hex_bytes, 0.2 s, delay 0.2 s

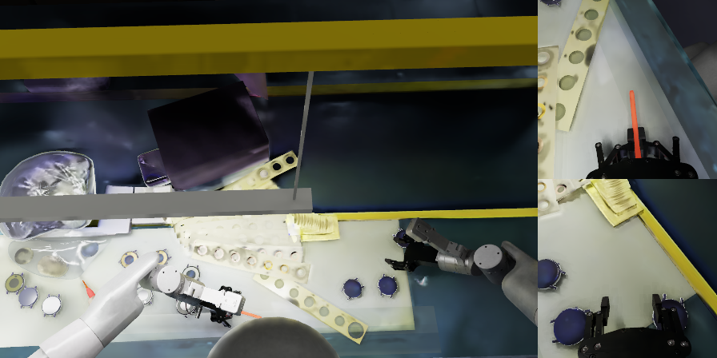R 327 1141 290, -62 72 31, 45 1 89, 56. L -87 1168 144, 62 76 -17, -28 1 -96, 6. Camera 1181, 0 92 40, 100 0 0

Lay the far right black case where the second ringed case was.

7E38687E678580D86633F8077F57F8803805809FDF
